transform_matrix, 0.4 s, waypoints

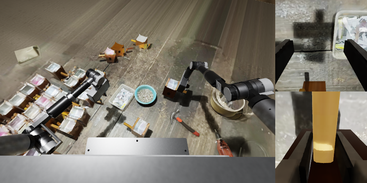R 683 -338 152, 0 0 -100, -90 43 0, 18. L 566 247 220, -1 0 -100, 87 -50 0, 48. Base. Camera 149 -3 1070, 49 0 -87, 0 -100 0
right matrix: -0.427 -0.904 -0.003 0.683 -0.904 0.427 -0.003 -0.338 0.004 0.002 -1.000 0.152; gripper: 0.018
left matrix: 0.501 0.865 -0.006 0.566 0.865 -0.501 -0.002 0.247 -0.005 -0.004 -1.000 0.220; gripper: 0.048
base: 0.000 0.000 0.000

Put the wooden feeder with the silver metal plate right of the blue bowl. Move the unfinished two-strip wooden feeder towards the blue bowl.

right matrix: -0.524 -0.852 -0.003 0.696 -0.852 0.524 -0.002 -0.347 0.003 0.002 -1.000 0.138; gripper: 0.000
left matrix: 0.501 0.866 -0.006 0.567 0.866 -0.501 -0.002 0.247 -0.005 -0.004 -1.000 0.219
